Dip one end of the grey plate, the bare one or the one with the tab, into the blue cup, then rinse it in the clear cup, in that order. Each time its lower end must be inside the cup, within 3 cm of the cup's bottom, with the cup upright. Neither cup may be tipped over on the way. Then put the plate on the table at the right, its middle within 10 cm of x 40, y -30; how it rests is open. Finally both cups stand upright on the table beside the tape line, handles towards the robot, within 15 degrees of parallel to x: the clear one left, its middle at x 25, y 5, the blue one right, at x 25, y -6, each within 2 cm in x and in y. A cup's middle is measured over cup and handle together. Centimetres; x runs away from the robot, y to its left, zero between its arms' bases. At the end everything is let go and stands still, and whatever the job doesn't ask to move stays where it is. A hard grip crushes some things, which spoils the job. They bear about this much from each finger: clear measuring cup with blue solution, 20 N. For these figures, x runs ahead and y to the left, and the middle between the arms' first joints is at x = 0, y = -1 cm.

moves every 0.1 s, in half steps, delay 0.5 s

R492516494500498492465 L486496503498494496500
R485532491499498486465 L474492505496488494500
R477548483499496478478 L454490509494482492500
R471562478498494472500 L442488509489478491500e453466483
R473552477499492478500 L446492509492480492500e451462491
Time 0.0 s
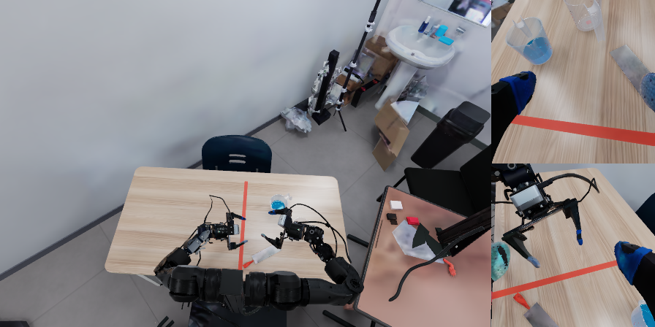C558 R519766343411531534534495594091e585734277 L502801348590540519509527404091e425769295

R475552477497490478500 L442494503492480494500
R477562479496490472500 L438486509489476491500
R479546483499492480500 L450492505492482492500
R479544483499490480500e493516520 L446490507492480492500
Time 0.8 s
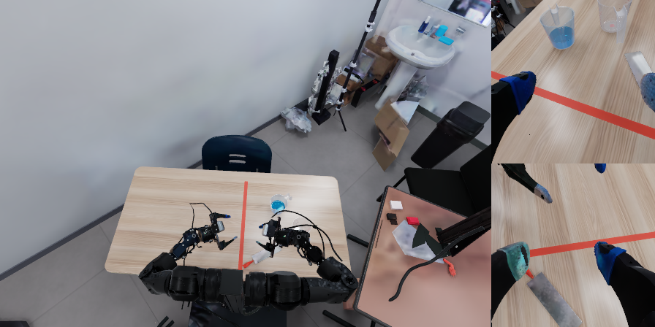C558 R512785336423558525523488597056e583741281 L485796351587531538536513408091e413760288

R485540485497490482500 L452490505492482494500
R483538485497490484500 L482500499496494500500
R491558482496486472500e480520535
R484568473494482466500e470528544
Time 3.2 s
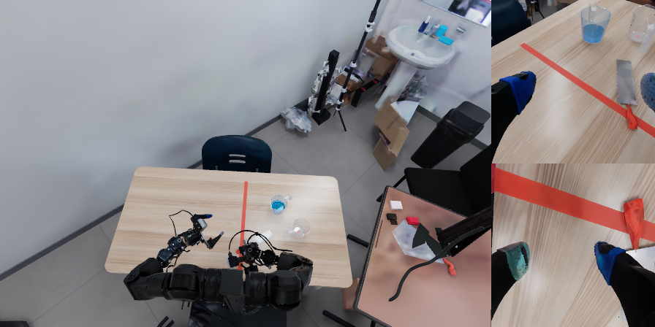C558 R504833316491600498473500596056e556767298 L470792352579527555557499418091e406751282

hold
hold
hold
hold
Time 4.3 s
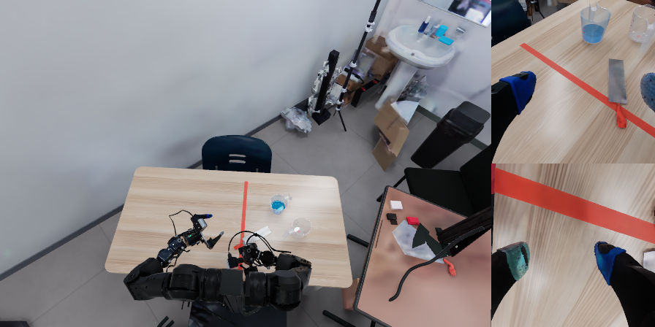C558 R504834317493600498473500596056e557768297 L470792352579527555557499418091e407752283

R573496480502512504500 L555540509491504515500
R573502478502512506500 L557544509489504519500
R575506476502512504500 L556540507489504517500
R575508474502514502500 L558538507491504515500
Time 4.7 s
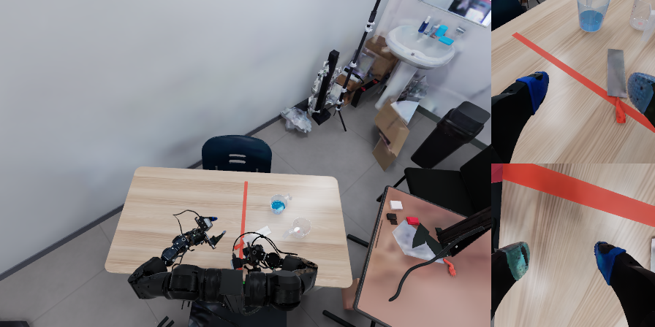C558 R511832314486599500477497597056e563764293 L476800352577539551556500417069e410757285

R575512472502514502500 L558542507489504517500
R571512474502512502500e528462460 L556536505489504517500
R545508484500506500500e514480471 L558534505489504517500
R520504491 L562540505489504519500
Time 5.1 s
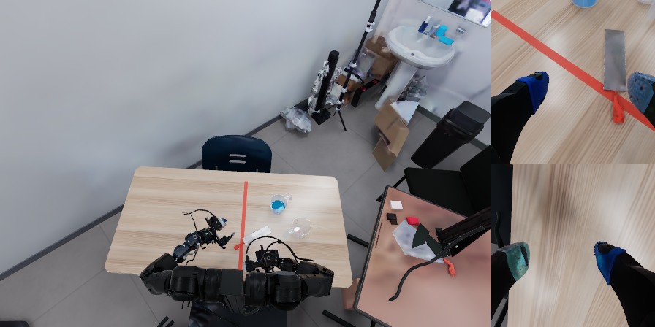C558 R523832311482598503485494599056e574756286 L485809353572552546554499416069e417764290

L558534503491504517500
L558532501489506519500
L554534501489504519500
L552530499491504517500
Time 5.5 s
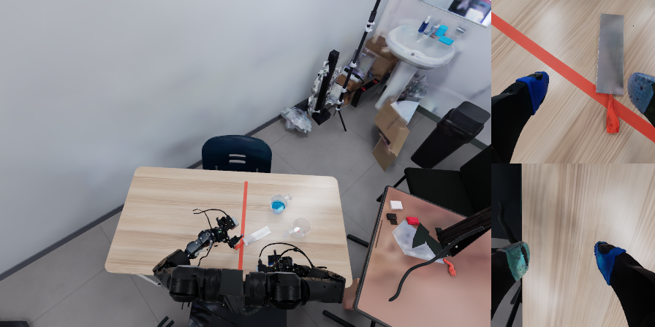C558 R535834307480598506492492599056e579750280 L495817354565565539552499415069e427769297

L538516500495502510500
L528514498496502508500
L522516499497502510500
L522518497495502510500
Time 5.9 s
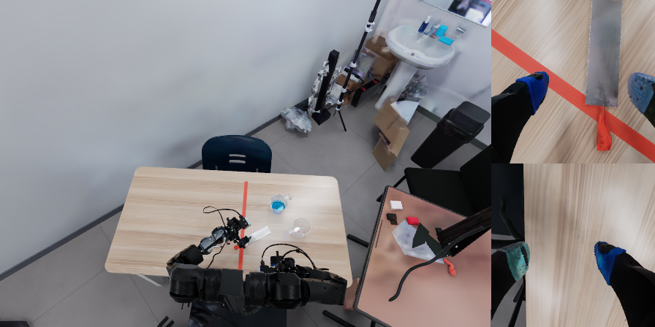C558 R535834307480598506493493599056e579749279 L504826353555577531551499414069e437772302

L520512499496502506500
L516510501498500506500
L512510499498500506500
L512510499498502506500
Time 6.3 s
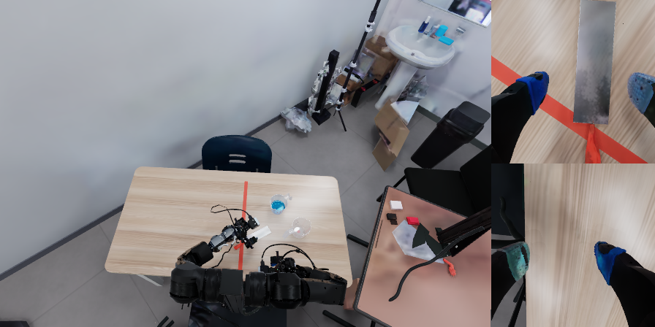C558 R535834306480598506493493599056e579749279 L510829353550582527550499413069e445773306

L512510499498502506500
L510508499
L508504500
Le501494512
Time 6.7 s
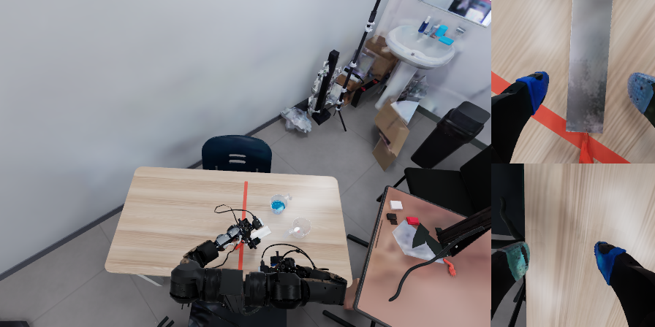C558 R535834306480598506493493599056e579749279 L513832352546585525550498413069e450773308

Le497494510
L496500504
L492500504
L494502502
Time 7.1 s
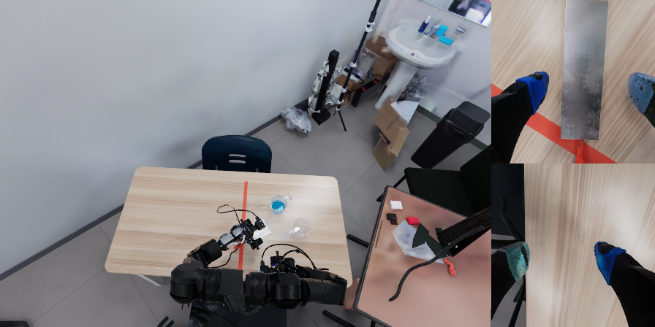C558 R535834306480598506493493599056e579749279 L515833352544587523549499413069e453772309

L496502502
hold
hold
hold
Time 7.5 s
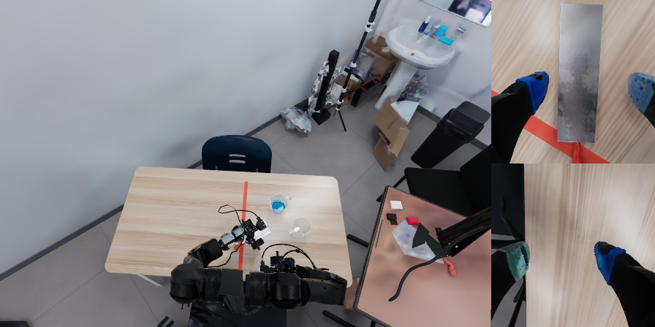C558 R535834306480598506493493599056e579749279 L516833352544587523548499413069e453772310

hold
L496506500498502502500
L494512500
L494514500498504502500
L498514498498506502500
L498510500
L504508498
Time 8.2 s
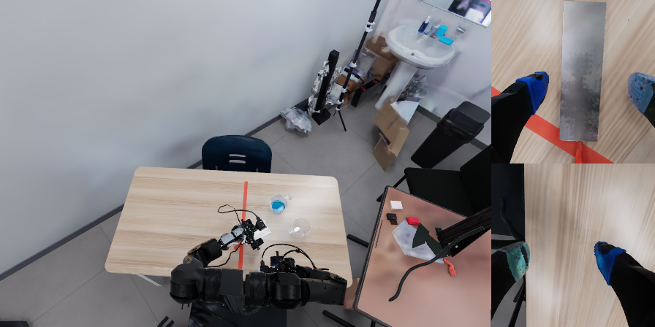C558 R535834306480598506493493599056e579749279 L515833352544587524549499413069e453772310

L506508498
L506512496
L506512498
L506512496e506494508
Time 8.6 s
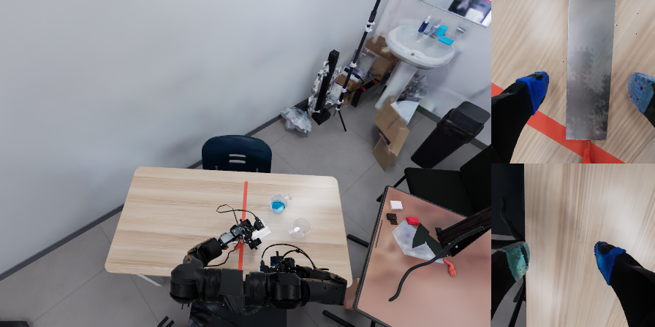C558 R535834306480598506493493599056e579749279 L512836353542588522547499412069e453771310

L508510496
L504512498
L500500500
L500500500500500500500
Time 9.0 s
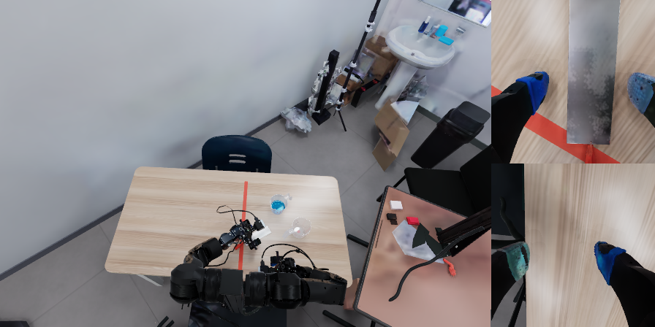C558 R535834306480598506493493599056e579749279 L512839353542588522547499412069e454771311

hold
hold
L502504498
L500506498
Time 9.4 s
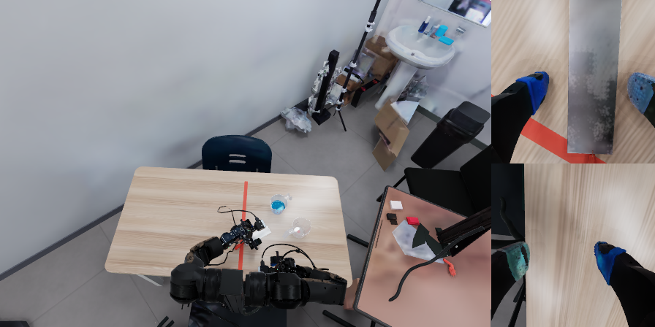C558 R535834306480598506493493599056e579749279 L514839354544587523547500412069e455770312

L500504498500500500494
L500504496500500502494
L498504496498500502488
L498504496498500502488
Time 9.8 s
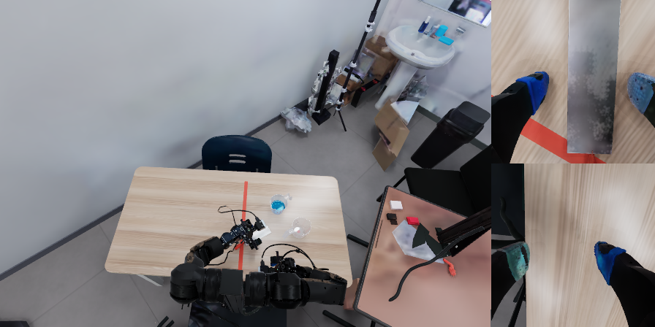C558 R535834306480598506493493599056e579749279 L514839354544587523547500412069e455770312

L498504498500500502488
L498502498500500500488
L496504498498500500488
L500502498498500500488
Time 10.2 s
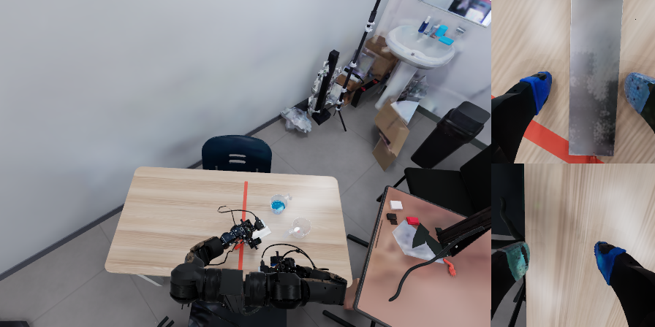C558 R535834306480598506493493599056e579749279 L514839354544587523547500411060e456770312

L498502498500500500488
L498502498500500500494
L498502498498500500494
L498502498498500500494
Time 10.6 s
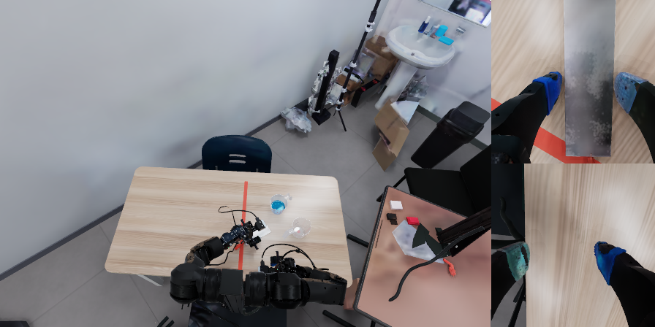C558 R535834306480598506493493599056e579749279 L514839354545586523546500411044e456770312

L498502498500500500504
hold
hold
L498488498
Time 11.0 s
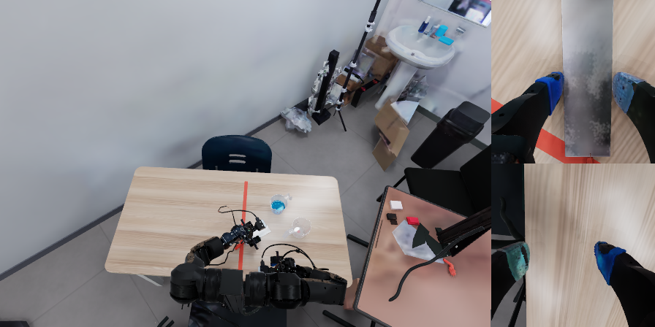C558 R535834306480598506493493599056e579749279 L514839354545586523546500411043e455770312

L498474498
L492462508500490500500
L491450519502480498500
L481458525504470496500
L473470527504464496500
L467482524502462498500
L471482524502464496500
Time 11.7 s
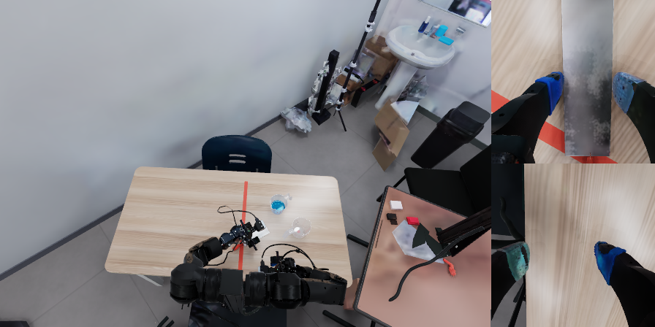C558 R535834306480598506493493599056e579749279 L512837353541588522548500412043e453771311

L471484524502464496500
L469486526502462496500
L467486524502462498500
L467486524502462498500
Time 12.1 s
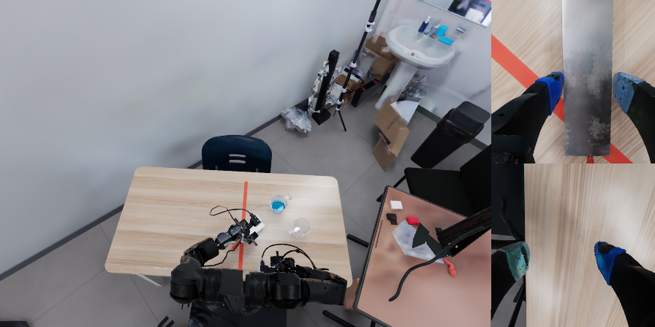C558 R535834306480598506493493599056e579749279 L506832357534588533568501427043e449772309

L469486524502462496500
L467488524504462496500
L467488522504464498500
L467488520504464498500
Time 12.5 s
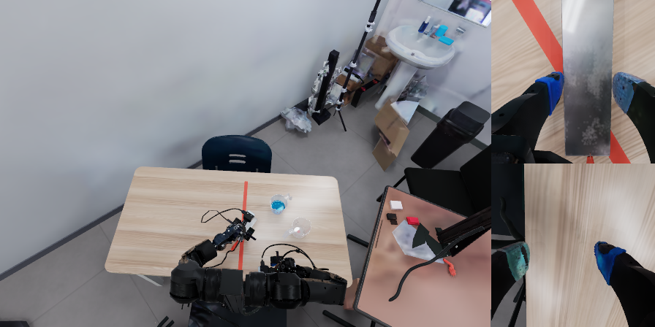C558 R535834306480598506493493599056e579749279 L499831360524588541585501448043e448773307

L467488522504462496500
L467492522504462496500
L471498520504462498500
L473504520504464498500
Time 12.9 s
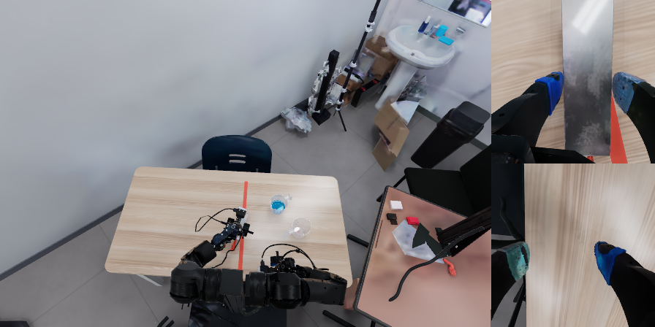C558 R535834306480598506493493599056e579749279 L492830363512588545596501473043e448773306

L485514515504474496500e535508488
L493518512504484496500e535508486
L504518504502490496500
L510514503
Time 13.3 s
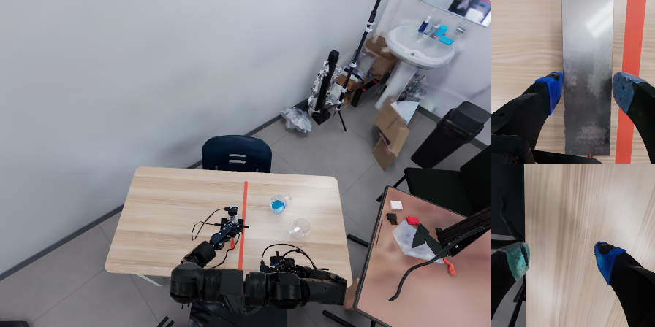C558 R535834306480598506493493599056e579749279 L483830367498588548600501501043e449774304

L510508507
L510506507
L508506508
L509506510
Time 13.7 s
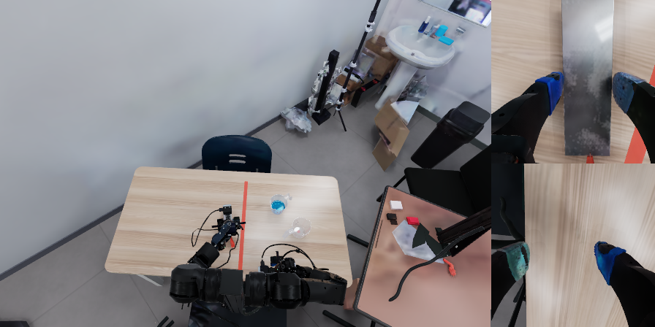C558 R535834306480598506493493599056e579749279 L480835368492588547599501515043e453775303

L509506510
L511500509
L508498506
L506498504
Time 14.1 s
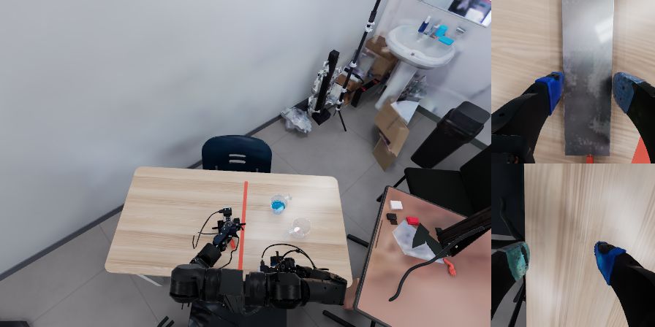C558 R535834306480598506493493599056e579749279 L479838368491588548599501516043e455775302

L506498502
L506498504
L506498502
L506496504
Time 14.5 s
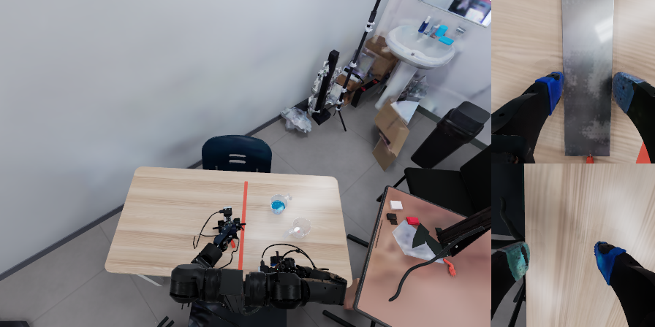C558 R535834306480598506493493599056e579749279 L480839369491587549599501515043e457775303

L506498502
L506498502
L506498502
L504498502
L504498502
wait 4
L498498502500500500521
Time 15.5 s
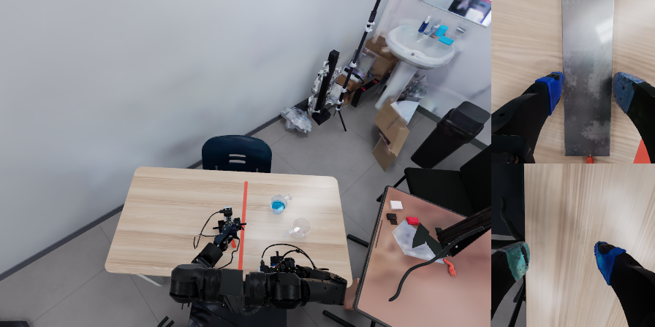C558 R535834306480598506493493599056e579749279 L480839369492587549599500516043e457775303

L498498500500500500521
L498500500500500500514
hold
hold
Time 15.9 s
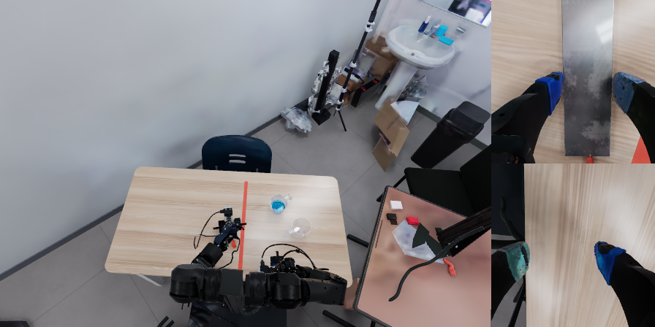C558 R535834306480598506493493599056e579749279 L481839369492587549599500516043e457775303

hold
hold
L500486500
L502472498
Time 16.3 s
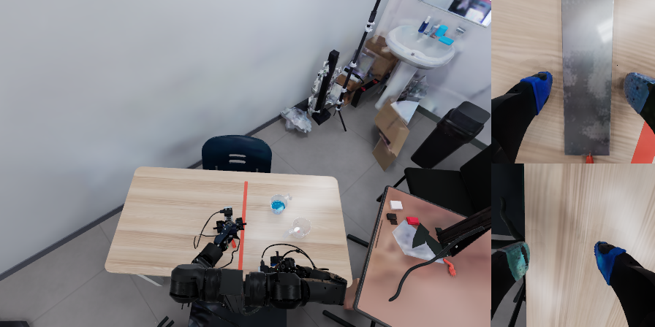C558 R535834306480598506493493599056e579749279 L481839369492587549599500516063e457775303

L496448498504504500500
L494434494508510500500
L490452497508508502500
L488464493512514499500e476510465
L487464489518524495500e469514450
R491496511502508502512 L485466485522526491527
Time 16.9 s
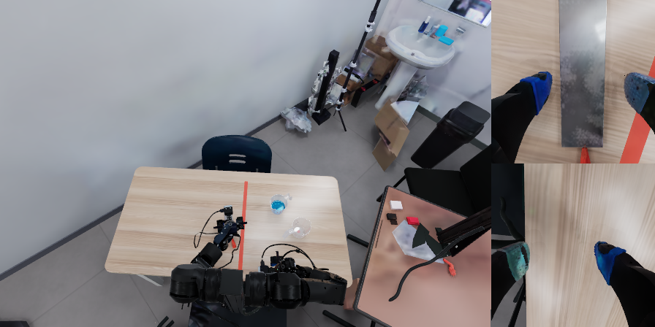C558 R535834306480598506493493599056e579749279 L482834368495587548599498515063e454776302

R481494521504516506512 L479474483522526493527
R464490538507526510507 L479474483522528493516
R452488547509534514500 L479474483522530495500
R445490555511536515500 L477474481522528495500
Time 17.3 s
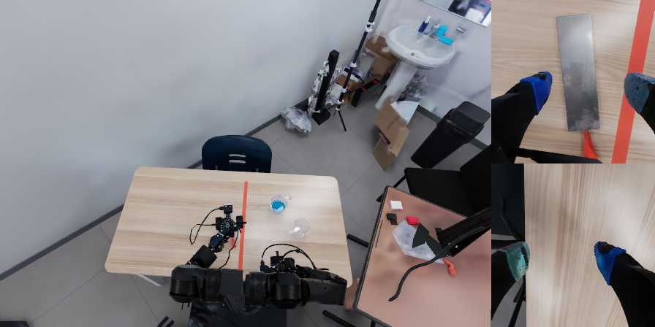C558 R535834306480598506493493599056e579750279 L482823368504582557600494501063e447777297

R445494551509536516500 L479474479522528495500
R445498551507536516500 L479472477522528495500
R445500551507538516500 L479472477522528495500
R445502553507538514500 L479470475522528495500
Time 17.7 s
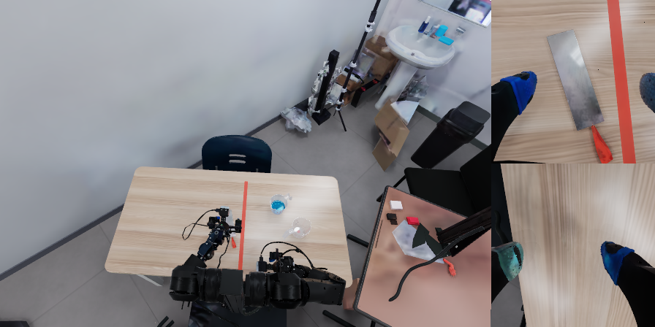C558 R529833313476596514510488599067e578752279 L480817366523570567597489478090e438777289

R445504551507538514500 L477468475520530495500
R443504551507538516500 L477464473520530493500
R445502549505538516500 L475462475522528495500e459468480
R444502547505538516500 L476460471520530495500
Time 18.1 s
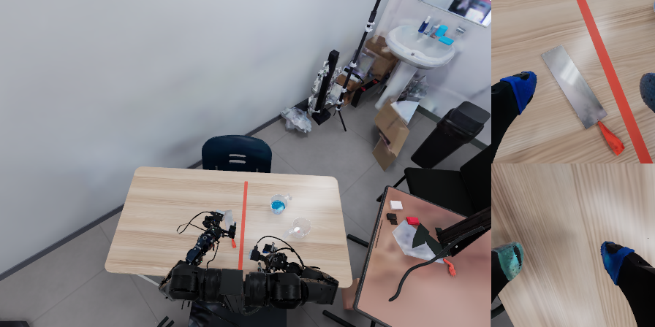C558 R519832323471592527536485592067e572760280 L478810363543556571589489456090e428773283

R445502549505538514500 L478458471520530495500
R442502547505538514500 L477454473520530495500
R443500549505538514500 L476454471520530495500
R445496551505538516500 L481476485512516499500
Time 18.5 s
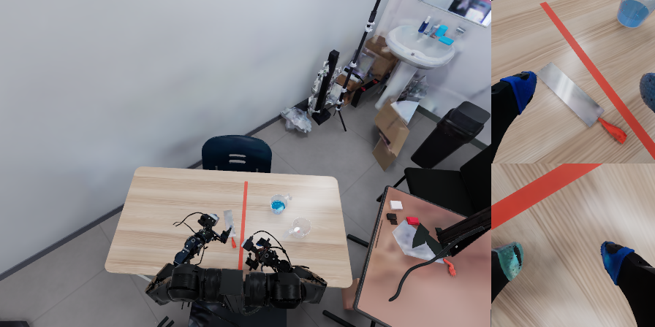C558 R508832333471587539561485578067e563768282 L475802358562542567576491435090e419767279

R445494551505536516500 L488500497
R464496532505522510500 L496506498e487482511
R467496526502520508500 L498504498e485482513
R474500529502524506500 L498504498
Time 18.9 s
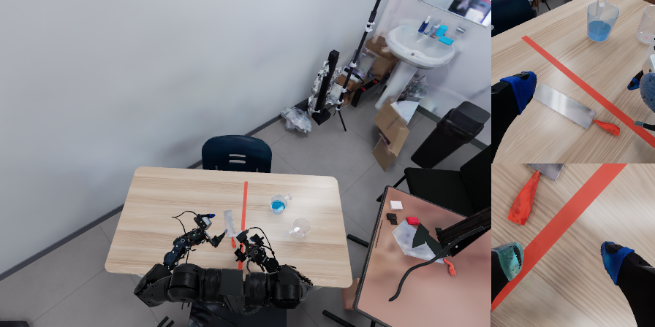C558 R498833342476584549581490558067e551774284 L473791353579527556558498419090e413761277

R468498530504524508500 L496500502
R475496519502514506500
R481500515500512504500
R487500517502514504500
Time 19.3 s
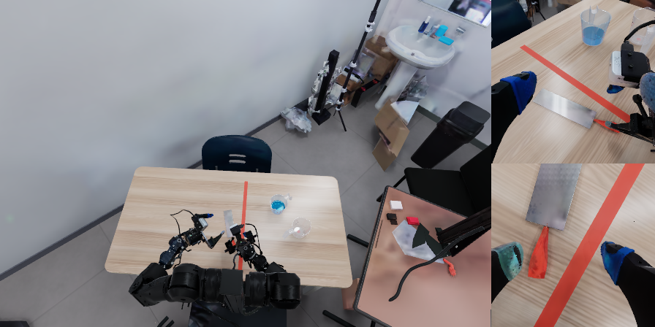C558 R490833349480581555591495541067e540777286 L471792352579527555557499418090e410758278

R485500515502512504500 Le491486511
R485502513502510504500 Le491486513
R487502515502510504500
R489502513500510504500
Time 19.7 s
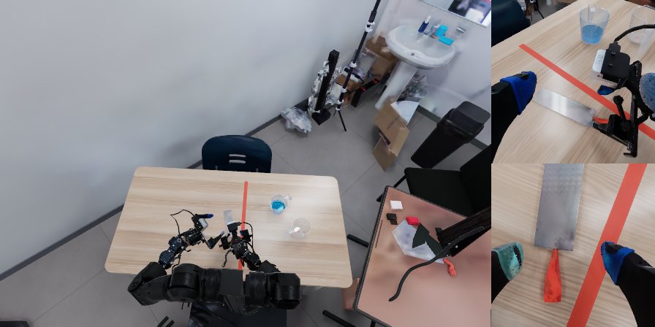C558 R486833353484580558596497529067e533778287 L471792352579527555557499418090e409756279

R489500513500510504500
R490500509500506502500
R494498504
hold
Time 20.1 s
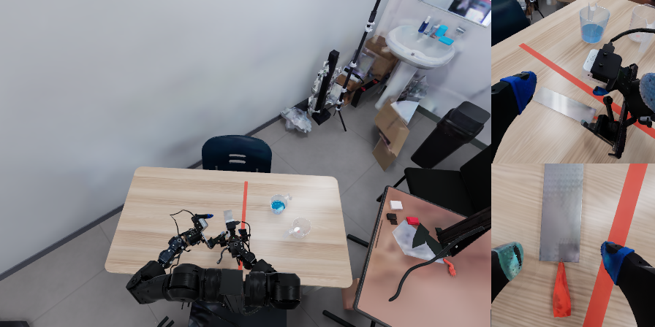C558 R483834356487578561597499522067e528778288 L471792352579528555557500418090e408755280

hold
hold
hold
hold
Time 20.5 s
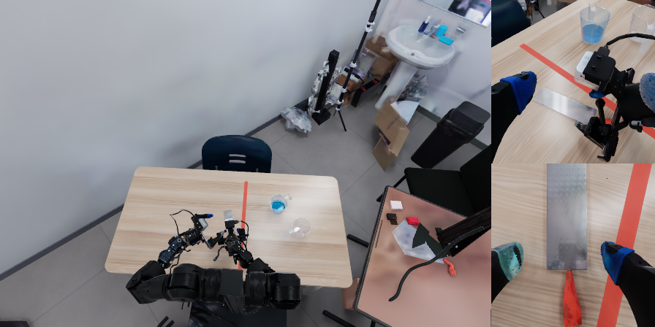C558 R481834357488578561598501519067e525777289 L471792352579528555557500418090e408755280

hold
hold
R502504496
R506508492
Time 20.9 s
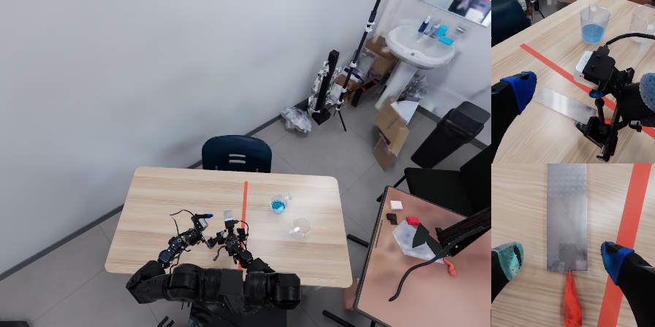C558 R481834357488578562598500519067e525777289 L471792352579528555557500418090e408755280

R507512490
R505514486500498500500
R507514486
R507514486
R505514490
R502514494
R504518496
